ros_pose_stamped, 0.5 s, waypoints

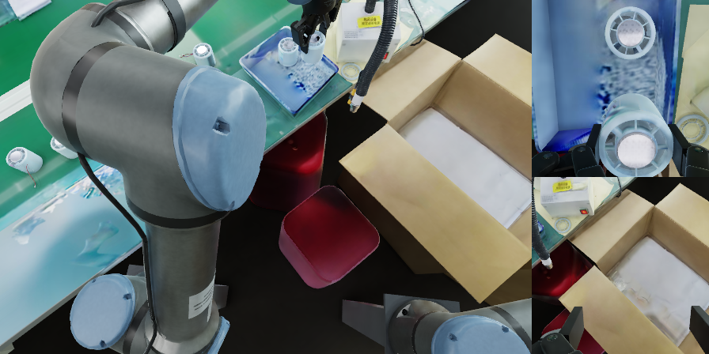R 379 -369 425, 48 -1 -88, 0 -100 1, 87. L 659 -19 148, 0 0 -100, 74 -67 0, 57. Camera 69 2 763, 33 9 -94, 11 -99 -6
right_pose: {position: {x: 0.3795, y: -0.3695, z: 0.4249}, orientation: {x: 0.969, y: -0.001, z: 0.248, w: 0.005}}
right_gripper: {position: 0.0874}
left_pose: {position: {x: 0.6591, y: -0.0189, z: 0.1481}, orientation: {x: -0.915, y: -0.405, z: 0.000, w: 0.001}}
left_gripper: {position: 0.0568}

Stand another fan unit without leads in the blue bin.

right_gripper: {position: 0.0875}
left_pose: {position: {x: 0.6596, y: -0.0188, z: 0.0629}, orientation: {x: -0.914, y: -0.406, z: 0.000, w: 0.001}}
left_gripper: {position: 0.0167}
